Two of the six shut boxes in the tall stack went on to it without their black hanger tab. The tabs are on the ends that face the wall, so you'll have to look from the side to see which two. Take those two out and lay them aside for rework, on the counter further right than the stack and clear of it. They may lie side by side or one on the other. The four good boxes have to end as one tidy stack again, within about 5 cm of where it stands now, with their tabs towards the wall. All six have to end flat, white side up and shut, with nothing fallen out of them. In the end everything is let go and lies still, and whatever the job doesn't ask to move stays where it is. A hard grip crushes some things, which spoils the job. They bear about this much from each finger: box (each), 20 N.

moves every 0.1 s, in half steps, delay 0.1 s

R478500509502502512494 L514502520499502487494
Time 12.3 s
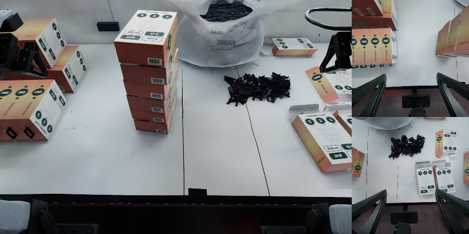C548 R588562339502587549600498499097 L412567343501590544600498500097

R453500518505504524494 L530504540499504475494
R432498529509508535500 L546502564498506462500
R416500533510508543500 L557490574502506454500
R433500522506508536500 L548478558506504461500
R430498519504510539500 L555476558507504458500
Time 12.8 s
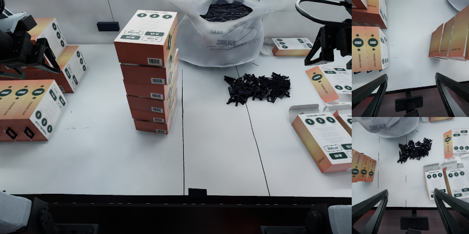C548 R577562345489583554599516495093 L418572353521590538598478499094

R423494523508510542500 L560472565509506456500
R434498517506508536500 L552474557507506463500
R432496513506508538500 L556478562506506459500
R425490516510510541500 L564474570509508456500
R435488510507508536500 L556472560509506462500
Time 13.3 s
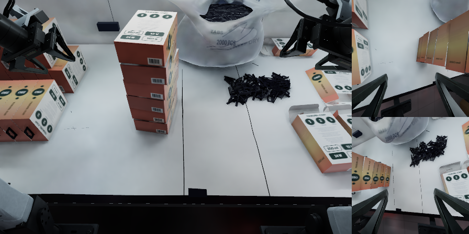C548 R566563351475576560593536492093 L425572363539584537591458499094

R434488506504508539500 L560476560506508459500
R428486513507510540500 L563472568506508455500
R438488507505506535500 L555470558508508460500
R436492506504508537500 L557476559505508457500
R430488514507510540500 L562470566506508455500
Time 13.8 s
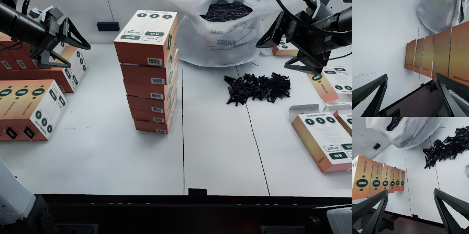C548 R552562357462565566581558490093 L433573375560572535577437498094

R440488506505506535500 L556468555508508460500
R440492506501508536500 L560474556505508457500
R434488513507510540500 L563470561505508453500
R444490505504508533500 L554470552504508460500
R446494504500510534500 L558474550498510456500
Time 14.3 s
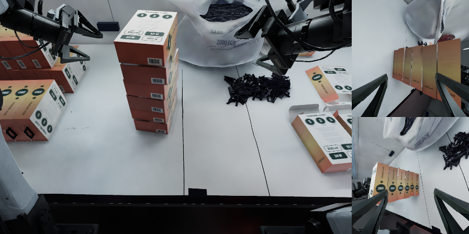C548 R539562361451553570567574491093 L441574386575558533562422497094

R439488515506512538500 L562470560501510452500
R451490511503510531500 L554468550504508460500
R453500512499512530500 L559474546498510456500
R445498524503514535500 L560470554498510451500
R452506521500510528500 L552474540495510459500
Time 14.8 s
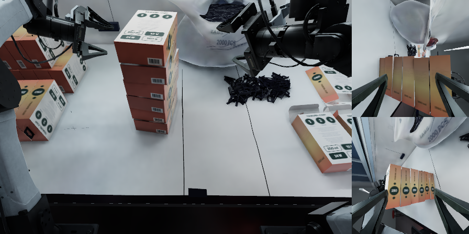C548 R527558365444533576547588497093 L448573400586537534543410490094

R456520519496512527500 L552484529484512459500
R457512523498512527500 L547484531489510461500
R454508520499510526500 L546490529487510462500
R470514516496510519500 L538506509475512469500
R478514515497510514500 L528514495470510479500
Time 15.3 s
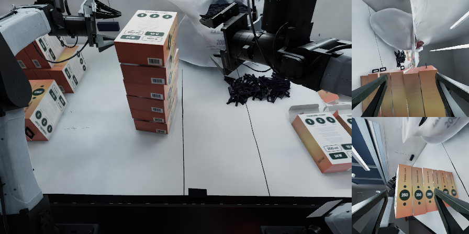C548 R516559369442522578530595495093 L455571408593518531522403489094

R480508514499508513500 L519512493478508487500
R479506512501508513500 L515506494489508494500
R480510510500506511500 L515504494496508495500
R482510509499506509500 L514502497499506496500
R484510508498506507500 L514496497501506497500
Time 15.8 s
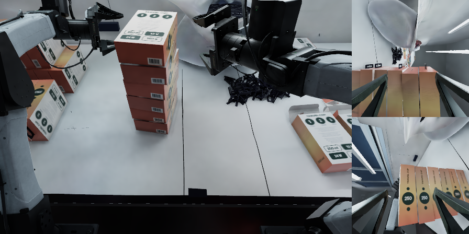C548 R512559371442516580522598496093 L456572408594517529519402496094

R484508508500506506500 L511498496501506497500
R484508508500504506500 L507500497
R490510506
R495510504 L501496502
R498506501 L501494502
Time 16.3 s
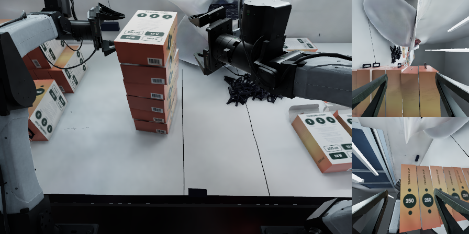C548 R510560372443514581518598496093 L457572407595516527517402496094

R498506501 L501496502
R498506501 L499494503
R498506501 L499494503
R498506501 L499494503
R498504501 L500496500
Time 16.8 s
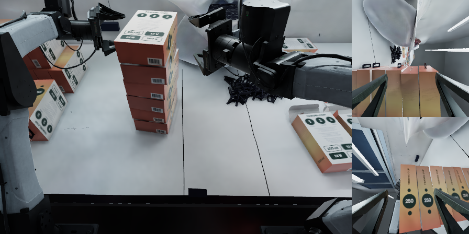C548 R510560372443514581517598496093 L457572408595516527517402496094

hold
hold
hold
hold
L496484474500494494500
L494472446498490490500
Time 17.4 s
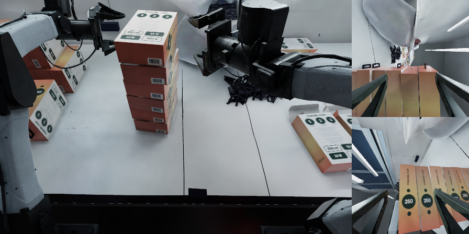C548 R510560372443514581518598495093 L457572407595513528517402489094

L495474438482490488500
R496514501502496506500 L491450428480488486500
R493530503504492511500 L487444423483484485500
R491548504501488513500 L484450416480482482500
R483562507496484517500 L488456419478480481500
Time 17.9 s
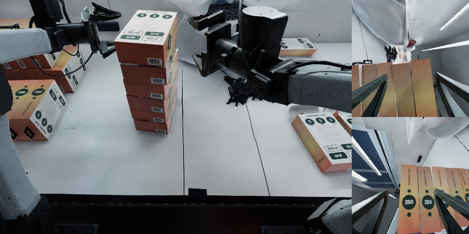C548 R509563373442507581513599501093 L458565395595506532510401488094

R478560504496482519500 L492468430474480482500
R481556507494484517500 L493480445475480484500
R479546506492488512500 L500492466478482487500
R477528507493492509500 L509500479484486491500
R479514506497494508500 L514506486486488492500
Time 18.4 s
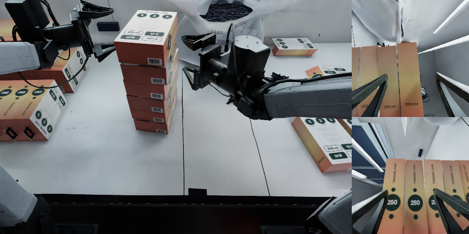C548 R504573374436502576505600502093 L459560384593501537503400495094

R481508507496496506500 L514506486490490495500
R480504504498496505500 L510500487492490497500
R479496502498496507500 L508496486495490498500
R480492504500496506500 L508496486495490498500
R481490505500496506500 L508498486495490498500
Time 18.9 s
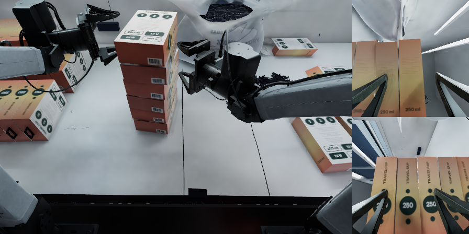C548 R501578375434503575504600500093 L463562383592501538502400498094

R481488507500498506500 L508498486497490497500
R486480508503498507500 L502498489497492497500
R492472507503500507500 L496498491495492498500
R495470508503500507500 L495496491495492498500
R497468508503500507500 L495496491495492498500
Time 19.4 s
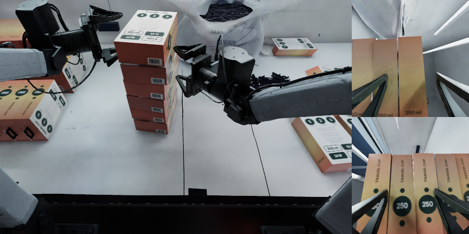C548 R499580375433503574504600499093 L464562382592501538502400498094

R496470506503500507500 L495496491495492498500
R496470506503500507500 L495498491495492498500
R496476506502500506500 L495496493497494499500
R497486503 L497500497
R499494503
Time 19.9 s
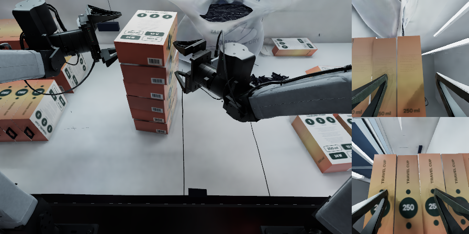C548 R499576375433500575501600501093 L463561381591501541501400499094

L498504501
hold
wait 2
R500500500500500500495 L520500496500500500495
R498500501500500500495 L540500493500500500495
R498500501500500500495 L556500489500500500495
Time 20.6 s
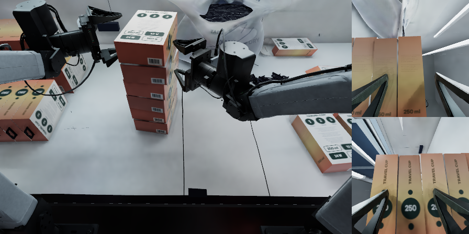C548 R499576376433500575501600501089 L466562381591501541501400500089

R498502501500500500495 L558500490500500500495
R497502499499500498495 L540500493500500500495
R497504499499500498495 L525500492502502499495
R497502497499500498495 L512498493502504499495
R497502497500500500495 L510498494502504499495
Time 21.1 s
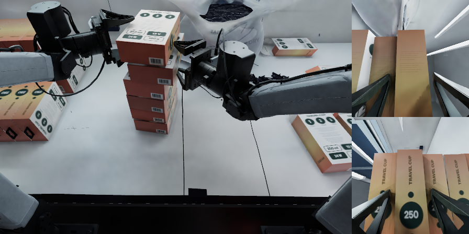C548 R499576376434500575501600500080 L471562381590501544501400501081

R497500497500498500495 L512496493502504499495
R499502498500498500495 L512496491502506499495
R499500498500498500495 L512494491502506499495
R499500498500500500495 L510494492502506499495
R500500500500500500495 L508496493502506499495
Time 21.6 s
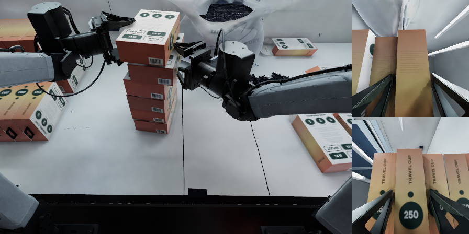C548 R498576376434500575501600500071 L472562381590501544501400501072

R500502500500500500495 L508496493502504499495
R500502500500500500495 L507498495500504500495
R500500500500500500495 L505500496500504500495
R500502500500500500495 L501500497500502500495
R500502500500500500495 L501500497500502500495
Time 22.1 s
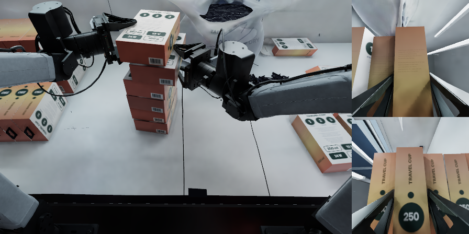C548 R498576376434500575501600500063 L473562380590501543501400500064

R504478499500500500495 L497476499500502500495
R507456497500500500495 L496452500500500500495
R507454497503500501495 L496438500503500501495
R509458495505500502495 L494430500508500499495
R509460495506500504500 L494430500513500499495
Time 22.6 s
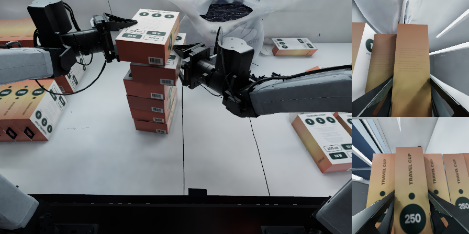C548 R498576376434504575503600498056 L473561380591504542502400507057

R509460495508500503500 L494426500514500499495
R509460495508500503500 L492422501516498498500
R509460495506500504507 L490426502516496498507
R509462495506500504500 L486430503514494499500
R507464497508500505500 L484430504514494499500
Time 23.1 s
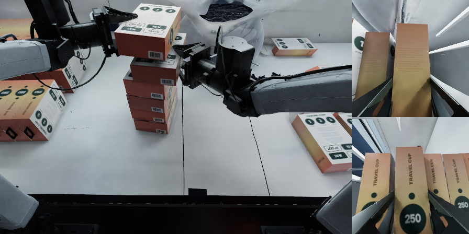C548 R498575375434505575504600497056 L474557379592504539502400507057

R506466498508500505500 L484434504514494499500
R504472499506500504500 L484438504514494499500
R502478499506500504500 L485444506514492499500
R501484502 L485448506514492499500
R501492502 L483448507514492499500
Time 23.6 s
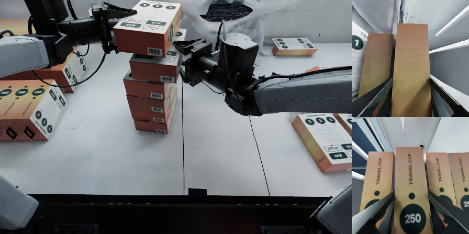C548 R499571375433501575501600500056 L474555379592504539502400506057

L483448507514492499500
L485456506513492499500
L487472505508492499500
L490490508502494499500
L492502512
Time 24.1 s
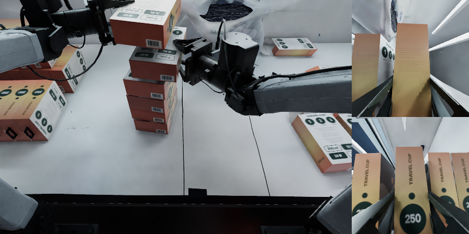C548 R498571375433501575501600500056 L474548378592501539501400500057

L494504511
L493506509
L495506508
L498506505
L500506504
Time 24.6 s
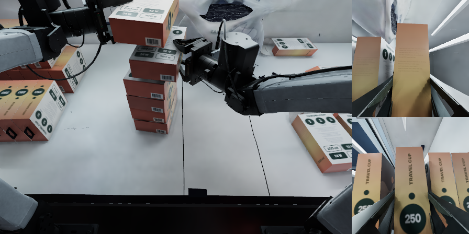C548 R498571375433500575501600500056 L473548379591501541501400500057

L501506502
L501506502
L501506502
L501506502
L501506502
L501506502
L501506502
L501506502
L501506502
L501506502
L501504502
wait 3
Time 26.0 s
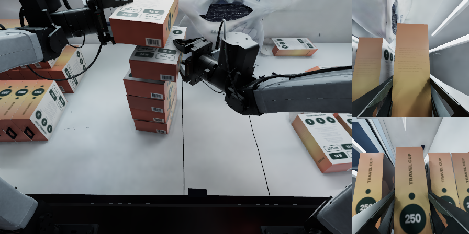C548 R498571375433500575501600500056 L473548379591501541501400500057

L472494505502500506500
L442486512502500510500
L438480511509502512500
L438476507517506517500
L441482502517510521500
L432484503522510524500
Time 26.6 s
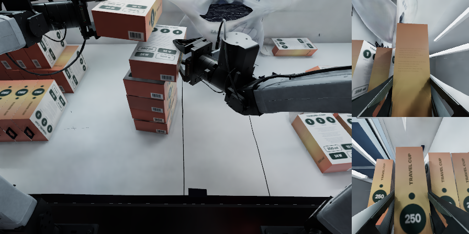C548 R498571375433500575501600500056 L459547384589511544508401509057

L434500502529512531500
L442520501531514542500
L457536500539516549500
L464544506547518555500
R520496479499500496500 L466544507547516555500
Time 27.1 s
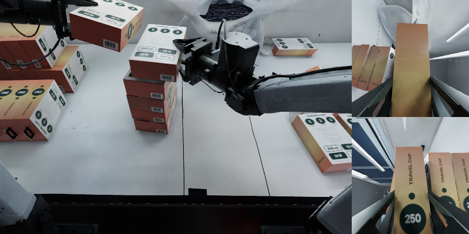C548 R498571375433500575501600500056 L446554385585531543530405509057

R542490460497500493500 L467544509542514552500
R550488453499500492500 L473534508533512541500
R557492443498500490500 L475530508527510537500
R556510440495500487500 L478530504521508533500
R561524436492498484500 L477530502517508532500
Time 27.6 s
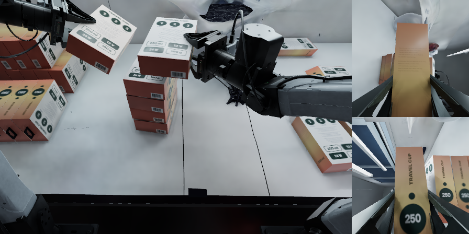C548 R508564367434502575504600501056 L439563386575548545556417494057

R546522452495498487500 L483522500512508525500
R549522455494498485500 L480526504513508527500
R557532454491498482500 L475530503512506532500
R556540457491498482500 L475530503512506530500
R556548472495498483500 L473534502510506532500
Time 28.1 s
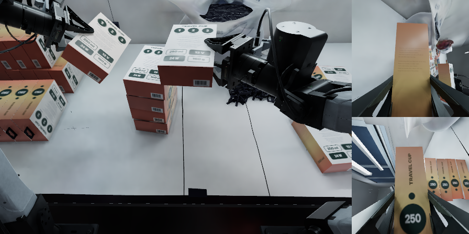C548 R521562358436508576512599499056 L434568387565560548571431490057

R554570485493498481500 L471540503509506535500
R551590493489498478500 L474542499509506533500
R545602493488498479500 L476550499506506532500
R541604490488496481500 L477556496504506533500
R543608490489496483500 L476554494504506533500
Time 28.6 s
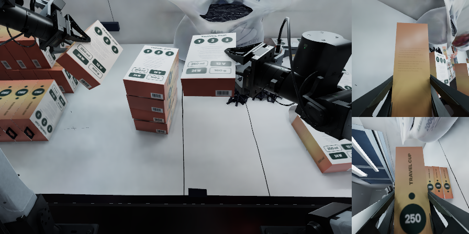C548 R533571358439515577521598497056 L428576389550570551584448488057

R530588488492496486500 L486538491506506526500
R527588487493494488500 L489536489506506526500
R530594488493494488500 L489538487506506528500
R537610490488496485500 L483538485508506531500
R524602489484496487500 L491522482508508525500
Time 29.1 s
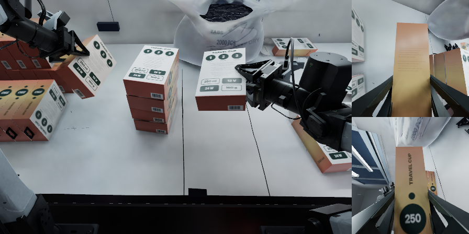C548 R543584358441519579528596498056 L421588391536578552593465488057

R525606488484494487500 L492522484508508527500
R532606490486496486500 L492528486512508530500
R543618490485496484500 L490540485510508532500
R528606485484496487500 L497532482505508528500
R523604482485494489500 L497542482505508528500
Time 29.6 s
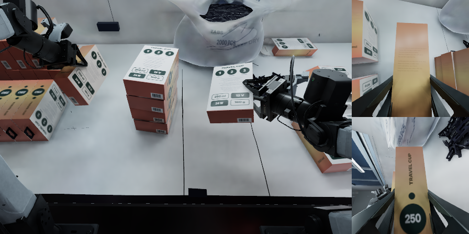C548 R551596359444525579535593496056 L416596391522580555598482488057

R523602482486494491500 L495550487507508529500
R528610483484494491500 L494560485505508530500
R515594477483494494500 L501542480502508523500
R499588475485492495500 L508532482501508514500
R492580475489492498500 L513528484502508510500
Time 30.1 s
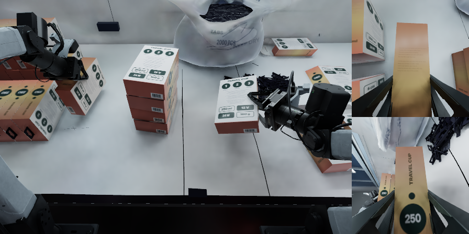C548 R556605359445527579540592496056 L413607391512581557599494487057

R493588477483494500500 L516530485503508507500
R494588472479496502500 L517530483500508506500
R494576472481496501500 L519526484500508506500
R496570474483496500500 L519524484500510504500
R494566474484496502500 L519524484500510504500
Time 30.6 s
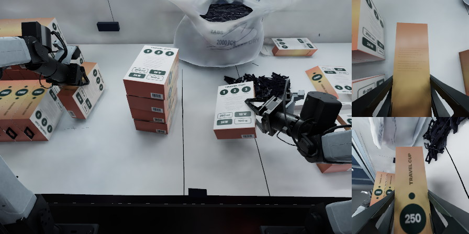C548 R556612360445527579541591497056 L412612391510581558599497487057

R495566472484498502500 L519524484498510505500
R495566470484498502500 L518526486498508505500
R495566470482498503500 L518526486498508505500
R494560472481498501500 L520526486497508503500
R494552472481498501500 L519524484496508501500
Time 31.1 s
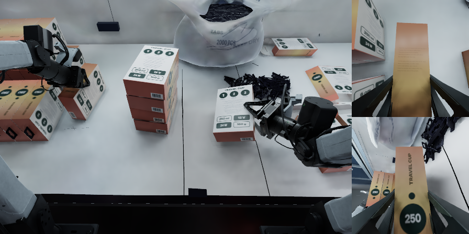C548 R556615360445527579541591497056 L412613391509580559599498487057

R494546472484498502500 L519520484496508501500
R494546472484498502500 L520520486496508501500
R494546472484498502500 L520520486496508501500
R495546472484498502500 L520520486496508501500
R495536476486498501500 L518518485496508501500
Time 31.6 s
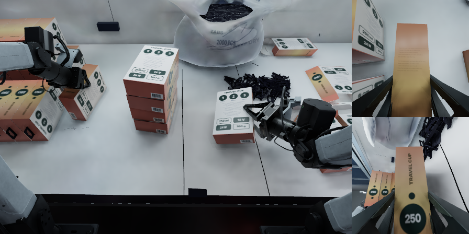C548 R556619358445530578541591493056 L413614392510580559599499486057

R495520487492498501500 L513514484496506500500
R495510493 L509512486496504500500
R496506495 L510512487496502500500
R499502496 L509512490
L505510492
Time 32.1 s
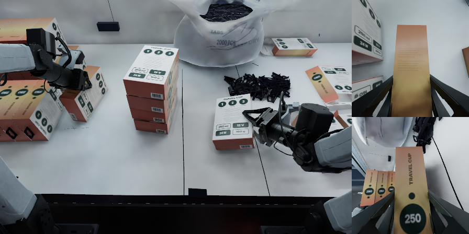C548 R556621356444533576540591490056 L414614391510580560599500484057

L504510494
L504510494
L504510494
L502510495
L503510497
L503510497
R500498500502500499537 L502480495495500498536
R500498500502500499537 L502448495496500500536
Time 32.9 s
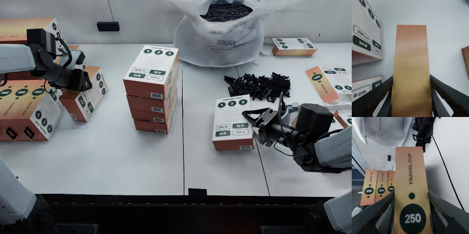C548 R555621356444533576540591490082 L415617386512584552599497483083

R501498502500500500519 L495424515506500500519
L488380541521498498500
L491360542523498498500
L489364539525496497500
R522506496 L497382537523496487500
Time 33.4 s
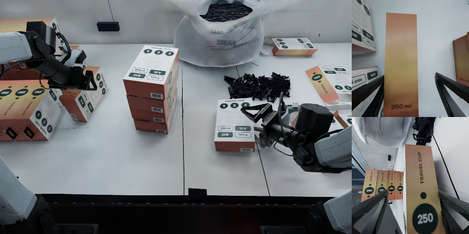C548 R556621356443533576540591490092 L417607385515586548598493482092

R546514491 L510400531518496476500
R563514486 L519414527513496463500
R563514480 L524424527510494455500
R546492480499494498500 L528432528508494450500
R534458487503492497500 L525442527505494447500
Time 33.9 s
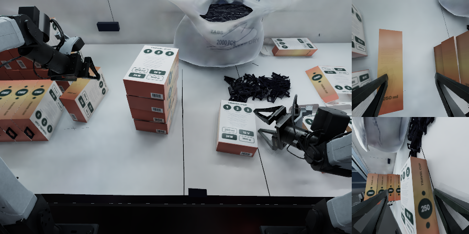C548 R567624353446535576537591484092 L425600385533582547594473480092

R520416501513492495500 L524450527503494447500
R513394512517494495500 L523452525501494448500
R507420512514496497500 L511454528504494460500
R481440518511498502500 L508452527504494462500
R457454521507500508500 L508452527504494460500
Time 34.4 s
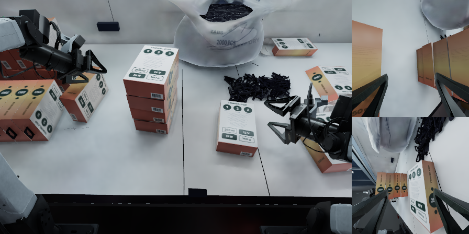C548 R567608353442530576538592493092 L434598384557571541582444484092

R456462519502504510500 L504454526505494464500
R451466523499508513500 L504456526504494466500
R447468529497512514500 L504460526504494466500
R437470531496512517500 L505464524503494464500
R465478526494514513500 L496470523502494473500
